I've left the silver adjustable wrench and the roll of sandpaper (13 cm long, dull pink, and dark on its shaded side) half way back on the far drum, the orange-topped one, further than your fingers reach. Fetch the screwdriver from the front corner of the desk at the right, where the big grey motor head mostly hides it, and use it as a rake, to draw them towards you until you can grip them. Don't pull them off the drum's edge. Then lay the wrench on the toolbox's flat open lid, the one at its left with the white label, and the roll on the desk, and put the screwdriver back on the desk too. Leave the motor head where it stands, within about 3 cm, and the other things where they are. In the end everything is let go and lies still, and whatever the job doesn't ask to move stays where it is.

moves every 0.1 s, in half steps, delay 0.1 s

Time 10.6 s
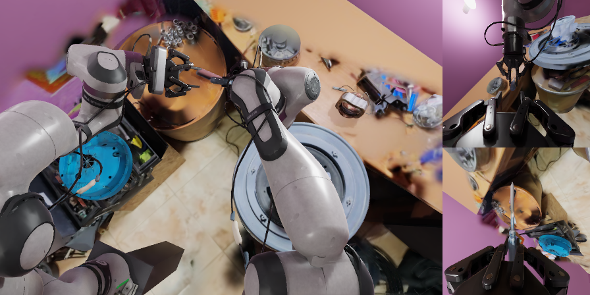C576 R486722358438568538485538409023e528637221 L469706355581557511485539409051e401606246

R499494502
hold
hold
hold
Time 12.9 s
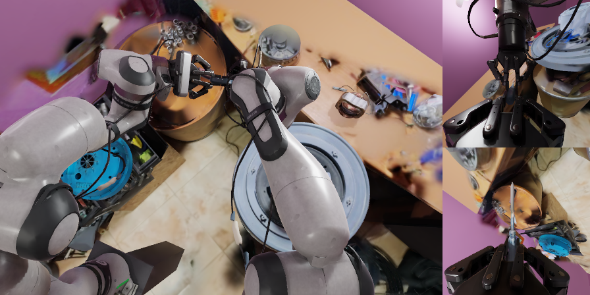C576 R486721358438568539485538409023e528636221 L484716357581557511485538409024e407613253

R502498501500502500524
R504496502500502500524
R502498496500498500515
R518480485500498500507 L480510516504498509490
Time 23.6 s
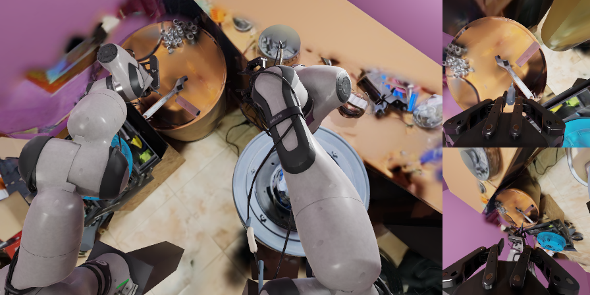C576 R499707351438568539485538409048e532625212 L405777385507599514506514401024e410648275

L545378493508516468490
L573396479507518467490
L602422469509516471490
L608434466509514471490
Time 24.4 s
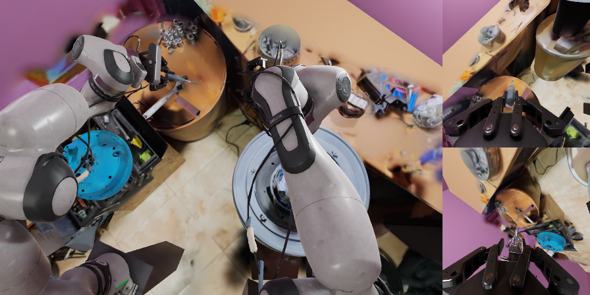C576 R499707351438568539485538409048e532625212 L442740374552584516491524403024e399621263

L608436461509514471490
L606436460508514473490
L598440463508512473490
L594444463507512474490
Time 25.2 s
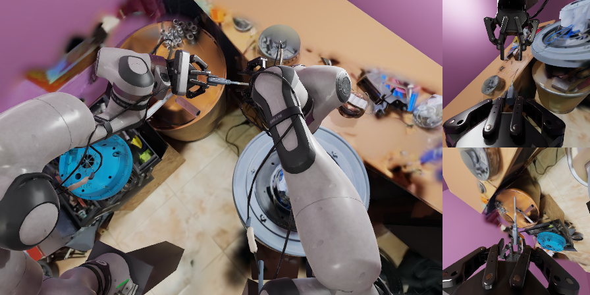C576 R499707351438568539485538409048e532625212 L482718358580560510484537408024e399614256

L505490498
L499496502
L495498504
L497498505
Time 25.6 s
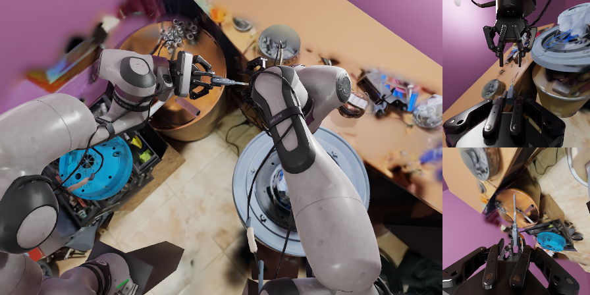C576 R499707351438568539485538409048e532625212 L484716356581558510484538409024e399613256

L497498505
L497498505
L498498504
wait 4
R487514507
R475528516
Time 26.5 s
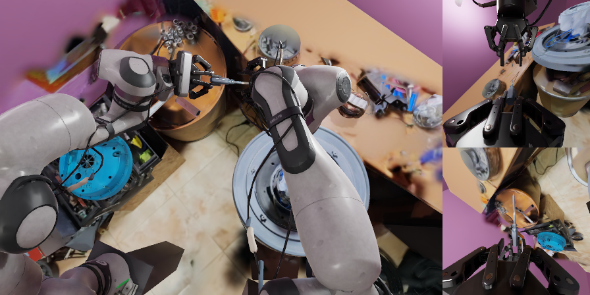C576 R498708351438568539485538409048e532625213 L484716357581558511485538409023e399613256

R464542528
R462544532
R467540527500500500493
R470536525501500498493
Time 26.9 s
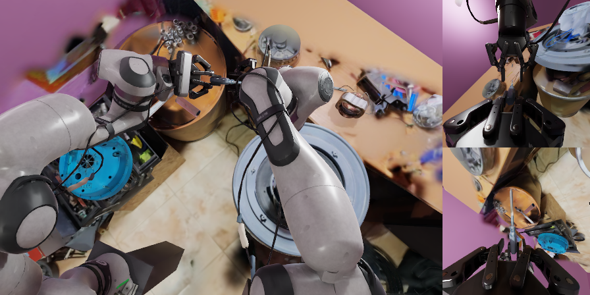C576 R491716355438568539485538409047e530631217 L484716357581558511485538409023e399613256

R480526519501500498494
R485516515
R495506509500502500460
R502502505500502500460
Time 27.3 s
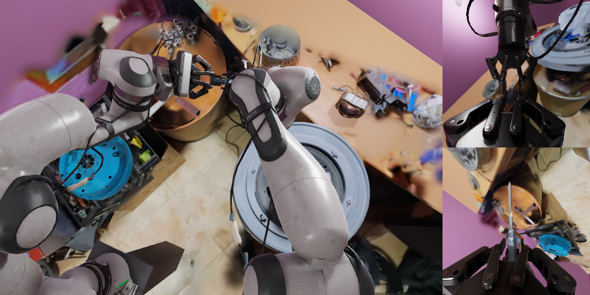C576 R486720358438568539485538409039e527636220 L484716357581558511485538409023e399613256

R504502502500500500463
R502500501500500500473
R502500501500500500478
R502500501500500500478
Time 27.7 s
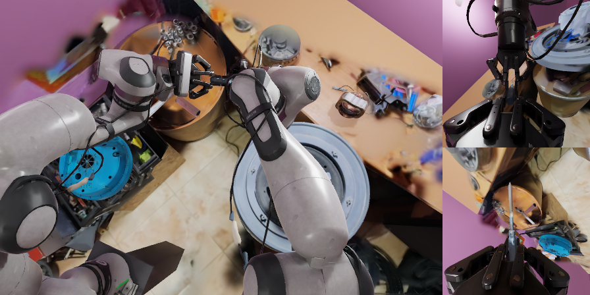C576 R486721358438568539485538409023e527636221 L484716357581558511485538409023e399613256

R502500501500500500478
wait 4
L500500500500502500524
L498498499500502500523
L496498500500502500524
R496500500 L496498500498500499515
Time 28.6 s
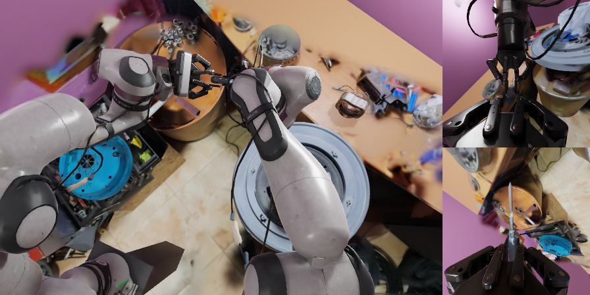C576 R487721358438568539484538409023e528636221 L484716357581558510484538409037e399613256

R516508500 L488490498500500500506
R546520500 L477482496
R590508486493502492490 L455478494
R609486471487504486490 L443480491
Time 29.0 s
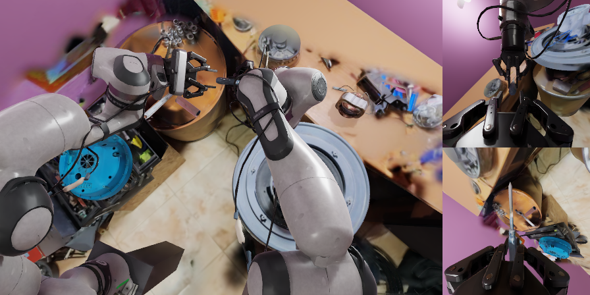C576 R494724358439569539484538409023e529636220 L480713357581557511485539409047e397612255

R615460461485508482490 L441510499499504511500
R615464456485508482490 L447538505499508522500
R621474455483508481490 L463570514501508528505
R619472458484506484490 L470580522501508528505
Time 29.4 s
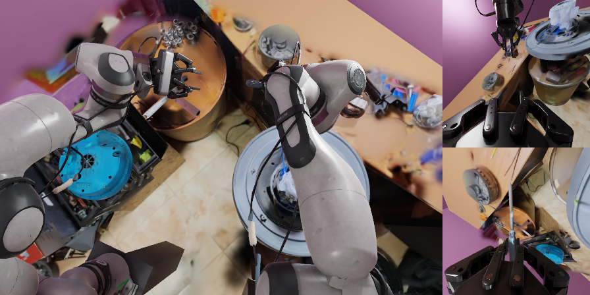C576 R520717351451580534484530406023e533629215 L468717357575565508478537410048e395611254

R619470458484506484490 L472586521501508528500
R622474458485508482490 L471580523501508528500
R621480455485508482490 L470580522500508525500
R617480453485506482490 L470582522500508525500
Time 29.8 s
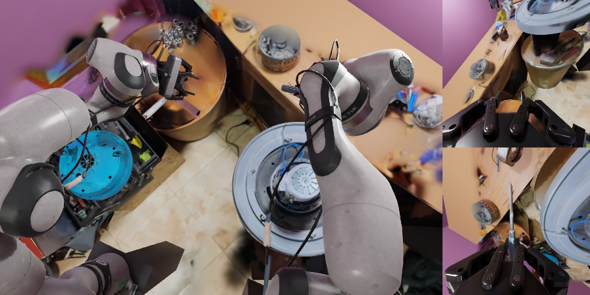C576 R546712342464589527481521404023e536626212 L461735361561579504465532412052e399618261

R621486450484506484490 L469584524502508526500
R622488453484508484490 L471580523501508528500
R620494452485508482490 L472580521501506528500
R618496451485506482490 L470580525502508526500
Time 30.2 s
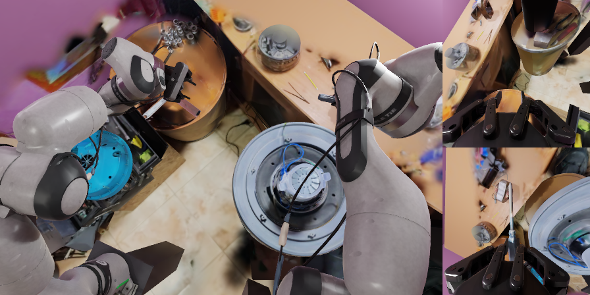C576 R573709331477596518478513403023e540627210 L454752365545589501454524414052e404627267

R618496448485506482490 L470582522502508526500
R622498449485508482490 L470582522502508526500
R618510451485508482490 L470580525502508526505
R616518452483508481490 L470580525502506526505
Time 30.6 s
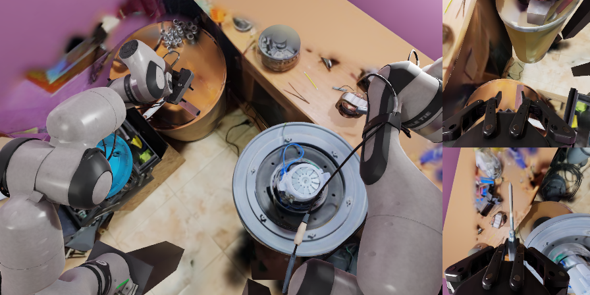C576 R599709320491599508474505404023e545631211 L447770369528596499445515418053e409639272

R592560462488512489490 L473572524502506526500
R567594470493516496490 L478566520501506523500
R531618485499514502490 L481554517501506519500
R506612497503512504490 L480550516500506516500
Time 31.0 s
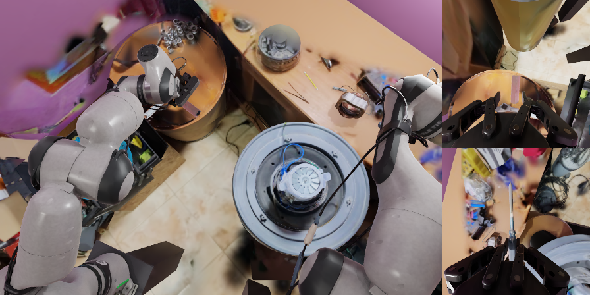C576 R617724312498600500465499406023e551640213 L441785372511599499439506421058e415652275

R492588502504510505490 L484538512499504513500
R496572500503508504490 L490528510500502512500
R497546501503506504490 L493518508501502510500
R497530501 L494516506501502507500
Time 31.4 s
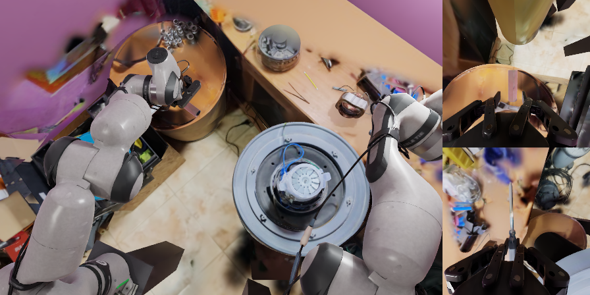C576 R617743311496600501458499409023e552645215 L438793374502600499437501423058e416661277

R496510503 L498508504
L501502503
hold
hold
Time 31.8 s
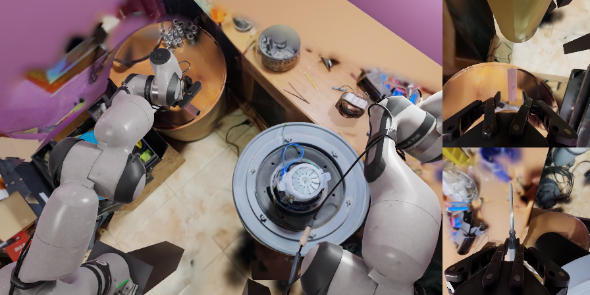C576 R617745311495600502458499409023e552647215 L437794375500600499436500423058e417664277

hold
R498526499 L491522509503500499500
R496554498 L480546516505500496500
R495592497 L473570524507500495500
R494606499 L477572526507500492500
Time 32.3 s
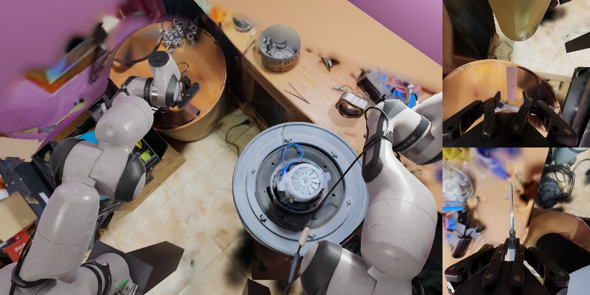C576 R616753311495600502458499409023e553649216 L434800376501600501437502423058e415668278

R494590499 L487558523506502494500
R496570500 L493550517505500496500
R499548502 L499546511
R501542503 L505546507
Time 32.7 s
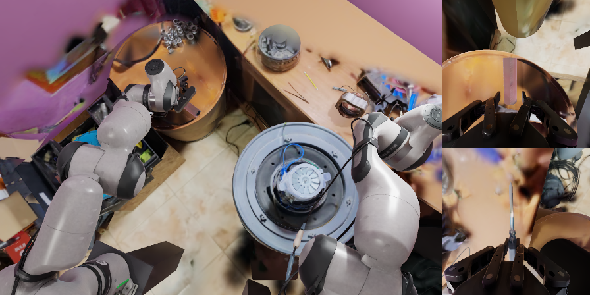C576 R615771310495600502458499409023e554658218 L431813380504600504437506423058e411680279

R501530503 L505534507501500498495
R501516503 L502524505501500498495
R499502502500502500522 L501508503500500500460
R500504500500502500522 L502502501500502500460
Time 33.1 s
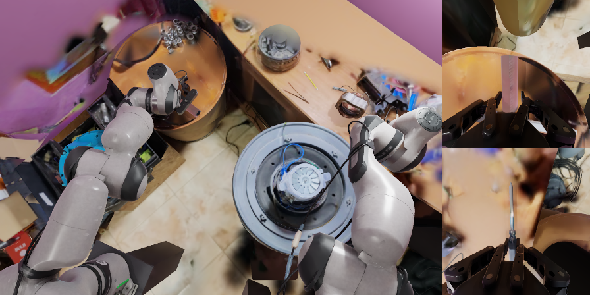C576 R615776310495600502457500410023e554662219 L431819381504600505437507423051e409689279

R500502500500500500522 L502500501500500500460
R500502500500500500513 L500502500500500500462
L500502500500500500463
L500500500500500500463
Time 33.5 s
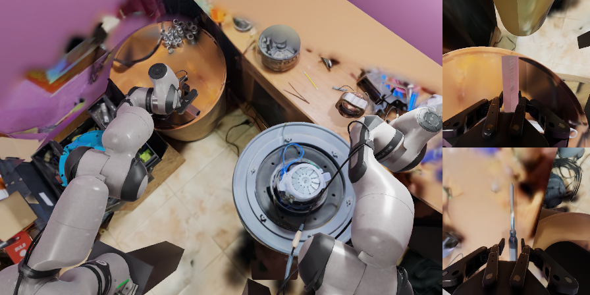C576 R615776310495600502457500410045e554662219 L431819381504600505437507423038e409689278

L502500501500500500463
hold
hold
hold
hold
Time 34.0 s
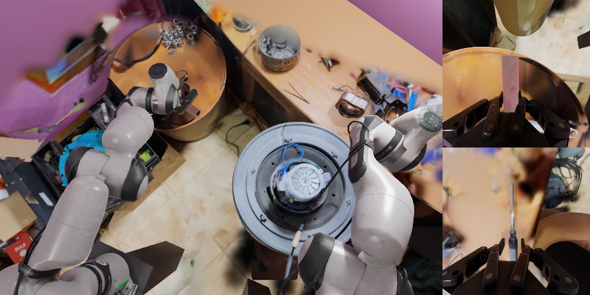C576 R615776310495600502457500410045e554662219 L431819381504600505436507423038e410689279

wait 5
R502474501 L501484498
R504448502 L501468498
R504404502 L502440496
R504382500 L504424493
R504370497498500499500 L503412490
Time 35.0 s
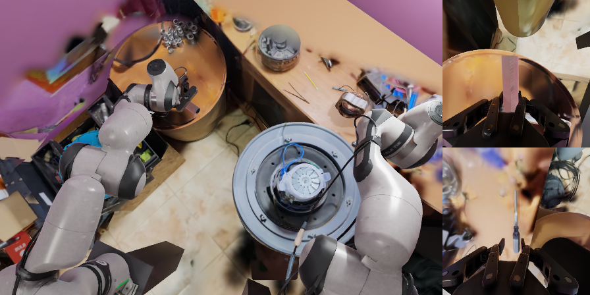C576 R616762312495600503457500410045e553655218 L432811381504600505437507423038e411680279

R502370496497500496500 L504406489
R502372496496500495504 L509404489
R501372498 L515406490
R497374501497500496506 L526414489492492489490
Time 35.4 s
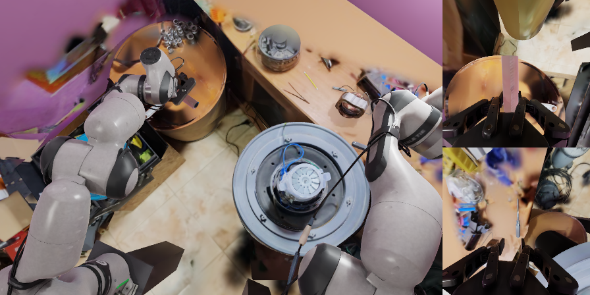C576 R617734312497600502457500410047e551643215 L434791380504600506436507423038e412661278

R494374503497500496500 L533420491485482478490
R459400516502508508500 L540424494481480471490
R435424526509516521500 L548424497483480472490
R411462538518520533500 L558426493483478472490
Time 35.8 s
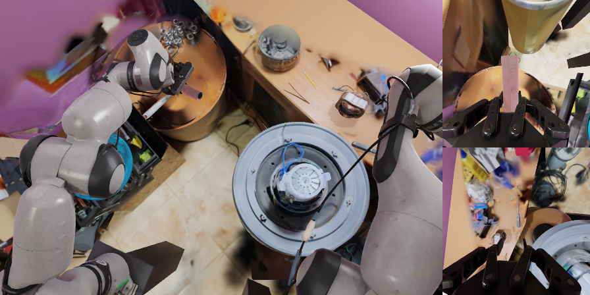C576 R611710315494600503453500412051e549636213 L442774379519598497448508415038e408651278

R394478542520524538500 L556426494483478472490
R381490546522526539500 L552426497483480472490
R381494551523526538500 L552424497483480472490
R380492548522526539500 L555424496483480472490
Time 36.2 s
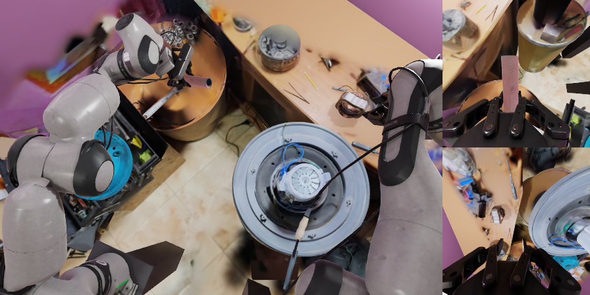C576 R588705326469593521438497422051e546629209 L454758379539591490464505407038e404648278

R381490546522526539500 L555424496483480472490
R382488549522526539500 L552424497483478472490
R381486551523526538500 L555424496483478472490
R381484553523526538500 L555424496483480472490
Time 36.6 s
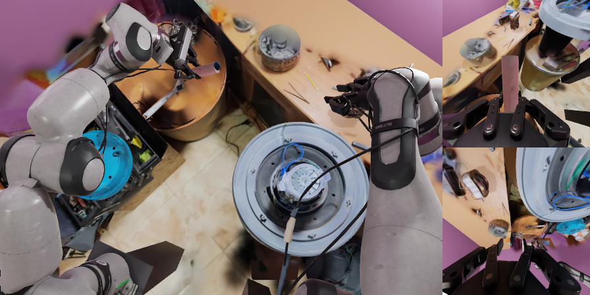C576 R562702337450575543425488435051e542622205 L465741379559580488481499402038e400645277

R384482553523526538500 L553424495483480472490
R386480554523526538506 L552424497485478473490
R387476556523526538506 L551424494485478473490
R387474559523526538508 L551430494484480475490
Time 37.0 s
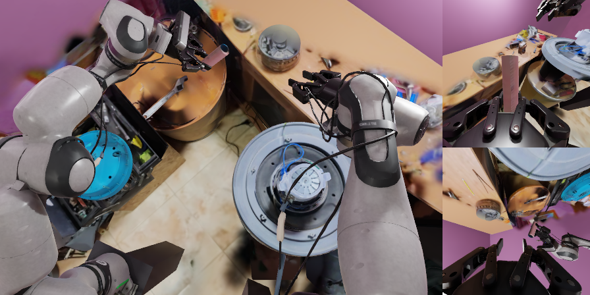C576 R537698350442550564419474447055e538619205 L477725378575565489496489401038e398641276

R389474560523526538500 L548434497486480476490
R399476559522526535506 L539442499489482478490
R406476555521524532500 L534448496490484481490
R425478545517520528500 L527462497492488486490
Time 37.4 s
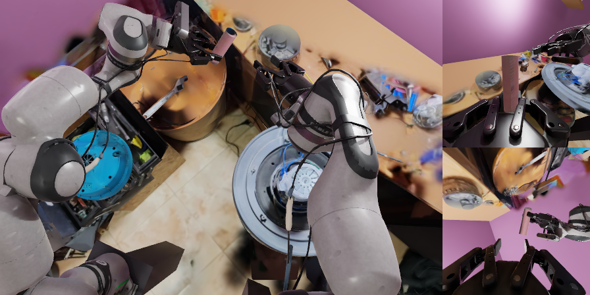C576 R514692362445523581420458458063e536621208 L486711378586551494506478403038e396636274

R439484537513516521500 L522470498494490490490
R461488524508512514500 L517478498495494493490
R471490519507508508500 L511482497497494494490
R487494507 L504492497
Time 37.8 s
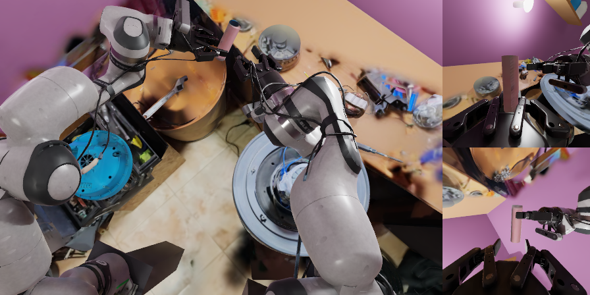C576 R503690369452508587422450462064e534626212 L491705378590544497510473404038e396634273

R497496501 L502496496
hold
R496498498
R495498497
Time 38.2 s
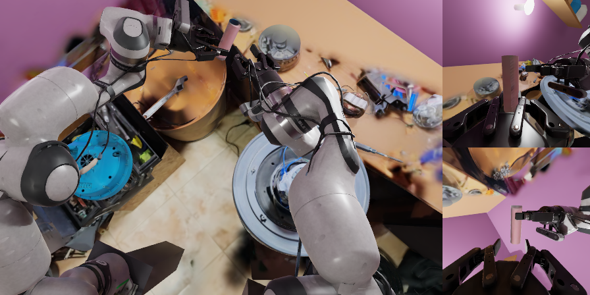C576 R502689370453507588422449463064e534626213 L491705378590544498511473404038e396633272

hold
hold
hold
hold
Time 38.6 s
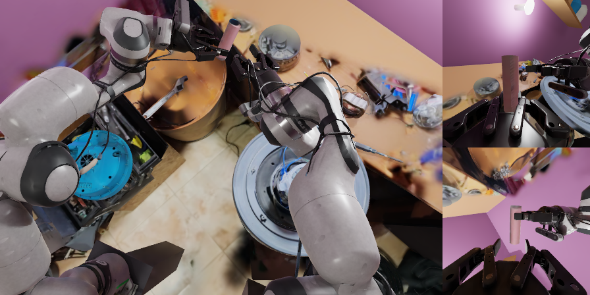C576 R502689370453507588422450462064e534627213 L491705378590544498512473404038e396633272

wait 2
R487502523
R475502546
R465506568
R466508570
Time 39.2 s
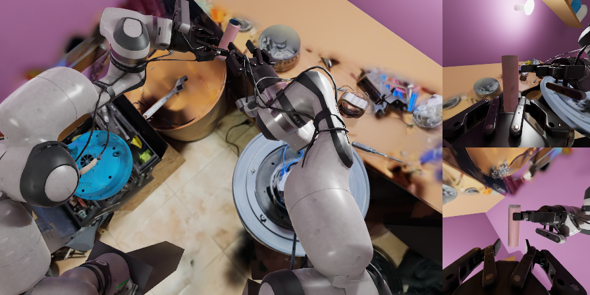C576 R498689375452507588422450462064e532630216 L491704378590544499512473404038e396633272

R476504555500502500494
R485502540500502500494
R493500521500500500491
R497500514
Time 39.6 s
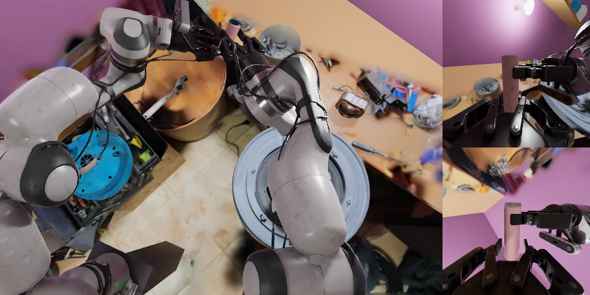C576 R493690385453507588422450462058e527640223 L491704378590544499512473404038e396633272

R499504506498500499460
R500504504498500499460
R499502502500500500460
R499500502500500500460
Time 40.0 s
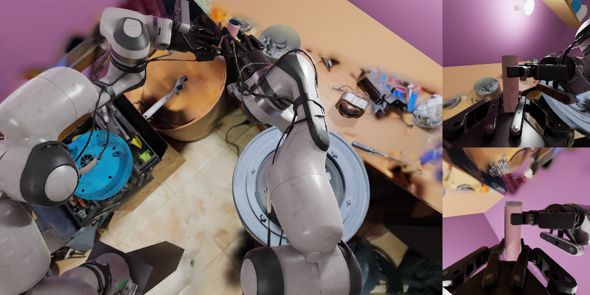C576 R493690386453507588422450462040e526641223 L491704378590544499512473404038e396633272

R499500502500502500463
R499500502500502500463
R499500502500502500463
hold
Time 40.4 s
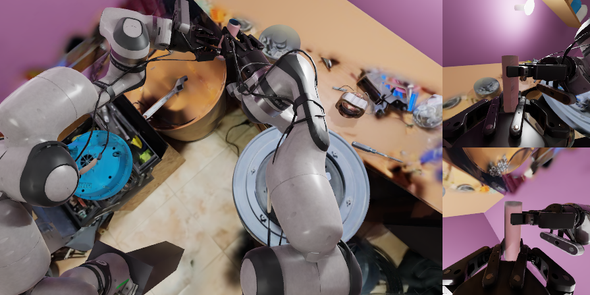C576 R493690386453507588422450462038e526641223 L491705378590544499512473404038e396633272

hold
hold
hold
L500500500500502500521
L498500499500502500521
